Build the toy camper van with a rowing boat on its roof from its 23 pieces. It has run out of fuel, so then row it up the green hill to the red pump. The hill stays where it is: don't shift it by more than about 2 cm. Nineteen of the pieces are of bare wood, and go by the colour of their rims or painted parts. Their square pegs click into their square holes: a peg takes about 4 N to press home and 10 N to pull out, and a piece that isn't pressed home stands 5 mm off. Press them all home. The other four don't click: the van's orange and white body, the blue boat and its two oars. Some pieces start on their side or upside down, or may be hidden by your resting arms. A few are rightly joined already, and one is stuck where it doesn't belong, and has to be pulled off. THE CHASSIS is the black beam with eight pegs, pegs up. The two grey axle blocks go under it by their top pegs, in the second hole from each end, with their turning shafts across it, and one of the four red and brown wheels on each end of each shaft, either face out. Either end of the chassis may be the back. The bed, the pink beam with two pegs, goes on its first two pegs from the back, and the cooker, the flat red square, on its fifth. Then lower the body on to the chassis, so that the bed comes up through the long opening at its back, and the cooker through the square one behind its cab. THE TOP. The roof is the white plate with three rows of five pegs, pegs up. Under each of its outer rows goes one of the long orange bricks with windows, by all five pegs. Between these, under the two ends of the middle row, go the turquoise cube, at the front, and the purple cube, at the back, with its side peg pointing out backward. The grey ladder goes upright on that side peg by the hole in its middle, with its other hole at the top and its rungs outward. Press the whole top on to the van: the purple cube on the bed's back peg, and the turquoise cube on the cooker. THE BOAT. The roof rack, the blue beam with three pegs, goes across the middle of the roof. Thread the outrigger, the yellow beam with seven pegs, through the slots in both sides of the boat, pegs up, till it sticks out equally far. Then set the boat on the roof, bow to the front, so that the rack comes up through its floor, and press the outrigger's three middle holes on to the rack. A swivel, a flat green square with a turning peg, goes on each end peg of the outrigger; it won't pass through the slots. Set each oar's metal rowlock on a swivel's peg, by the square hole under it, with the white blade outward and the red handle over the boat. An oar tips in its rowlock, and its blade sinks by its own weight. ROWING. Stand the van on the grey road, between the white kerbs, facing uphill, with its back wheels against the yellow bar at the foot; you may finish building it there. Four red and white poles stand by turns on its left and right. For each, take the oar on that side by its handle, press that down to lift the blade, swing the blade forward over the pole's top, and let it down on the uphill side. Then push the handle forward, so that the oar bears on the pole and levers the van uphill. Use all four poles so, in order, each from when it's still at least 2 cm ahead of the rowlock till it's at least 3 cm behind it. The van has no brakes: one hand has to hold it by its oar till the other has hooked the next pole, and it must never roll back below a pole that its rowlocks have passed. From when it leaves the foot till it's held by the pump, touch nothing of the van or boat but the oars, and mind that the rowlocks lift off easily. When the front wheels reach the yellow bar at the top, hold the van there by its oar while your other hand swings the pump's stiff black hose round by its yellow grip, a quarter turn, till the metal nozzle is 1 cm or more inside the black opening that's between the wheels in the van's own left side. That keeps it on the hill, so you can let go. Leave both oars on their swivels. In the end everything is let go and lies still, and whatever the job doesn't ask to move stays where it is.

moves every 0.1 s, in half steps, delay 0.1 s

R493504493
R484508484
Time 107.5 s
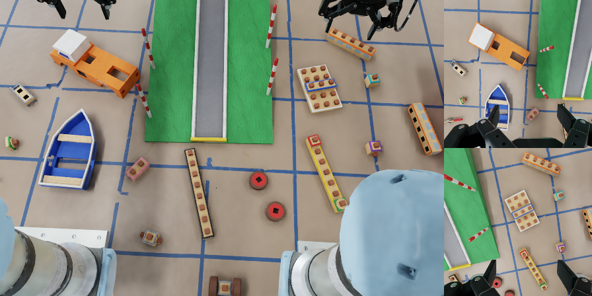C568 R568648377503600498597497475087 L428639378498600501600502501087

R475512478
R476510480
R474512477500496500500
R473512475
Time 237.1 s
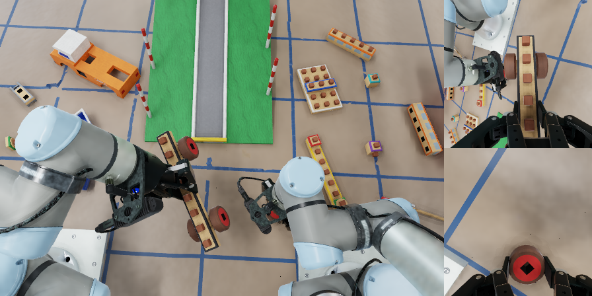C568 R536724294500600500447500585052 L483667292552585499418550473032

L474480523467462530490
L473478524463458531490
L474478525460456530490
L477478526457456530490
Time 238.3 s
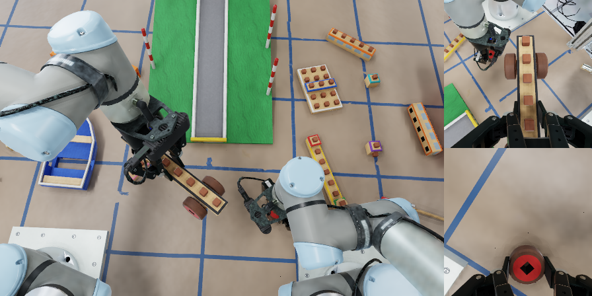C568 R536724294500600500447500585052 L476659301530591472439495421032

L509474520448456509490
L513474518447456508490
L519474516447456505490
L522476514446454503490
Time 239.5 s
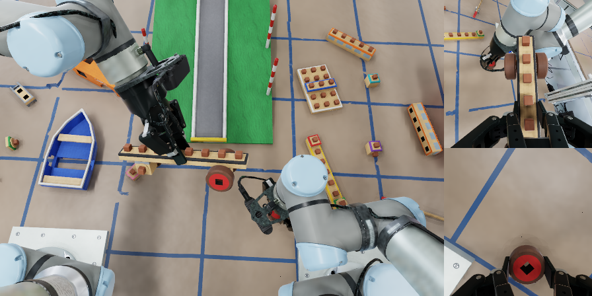C568 R536719293500600500448500585052 L482652305547568444478448418032

R491456480505508504490 L511494502483486497490
R490456478505508504490 L511494502483486497490
R492462481504506502490 L511496502486488497490
R491462480504506502490 L510496500486488497490
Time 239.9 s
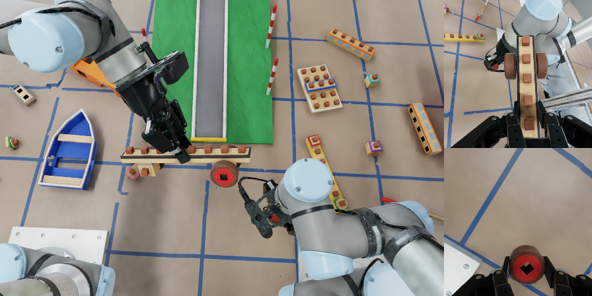C568 R535714290499600501450498587052 L483651305551564443482443420032

R488464479505508504490 L510496500486488497490
R487462478505508504490 L510496500486488497490
R486460476505510504490 L510498500488488496490
R486458476505510504490 L511498502487488495490
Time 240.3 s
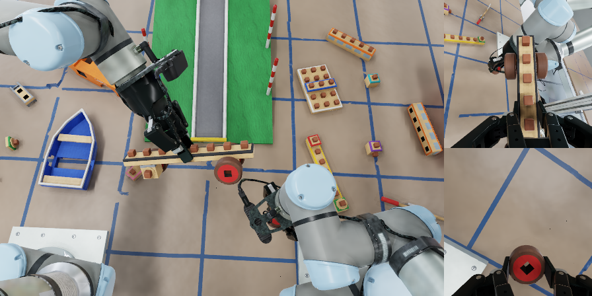C568 R533710288498600503453496588052 L485651305555560442485439422032

R485458474506510505490 L511498502487488495490
R485458474506510505490 L511498502487488495490
R485458474506510505490 L510496500486488497490
R489468481505508504490 L507498500489492498490
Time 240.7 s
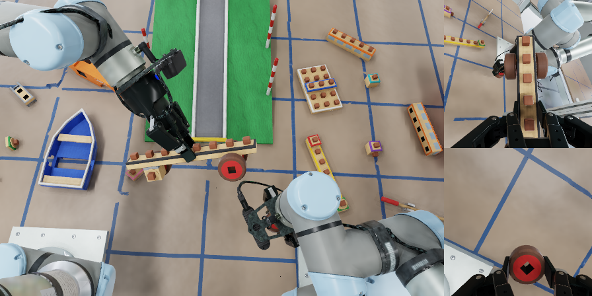C568 R532706284496600505457494590052 L486650306559556442487435425032

R487466482505508504490 L507498500489492498490
R486466480505508504490 L508498502491492497490
R484462480507508503490 L510498500489490495490
R482460478507510503490 L510498500489488495490
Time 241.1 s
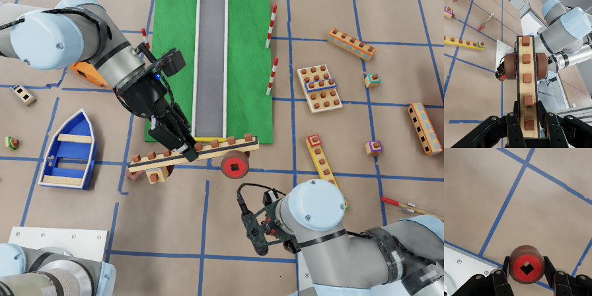C568 R530702282495600507460491591052 L487650306561553441489432427032

R482458478507510503490 L512498499487488495490
R482458478508512504490 L512498499487488495490
R483458475508512504490 L513496501487488495490
R483458475508512504490 L513498501487488495490
